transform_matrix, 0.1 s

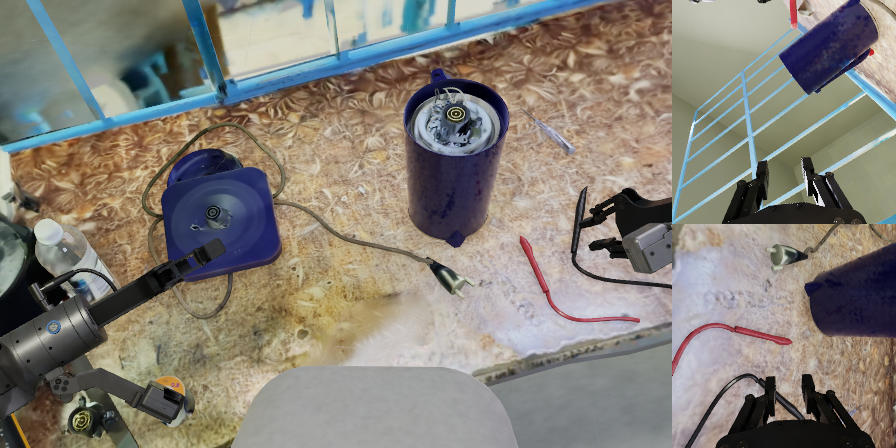R 474 -233 104, 22 66 -72, 67 43 60, 25. L 345 212 252, 61 -79 1, 45 34 -83, 33. Camera -4 -9 845, 54 13 -83, 9 -99 -9
right matrix: -0.710 0.669 0.218 0.474 0.612 0.434 0.661 -0.233 0.348 0.603 -0.718 0.104; gripper: 0.025
left matrix: -0.651 0.449 0.612 0.345 -0.509 0.341 -0.790 0.212 -0.563 -0.826 0.006 0.252; gripper: 0.033

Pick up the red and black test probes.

right matrix: -0.751 0.631 0.193 0.476 0.582 0.496 0.644 -0.229 0.311 0.596 -0.740 0.104; gripper: 0.024
left matrix: -0.617 0.527 0.584 0.348 -0.458 0.364 -0.811 0.201 -0.640 -0.768 0.016 0.251
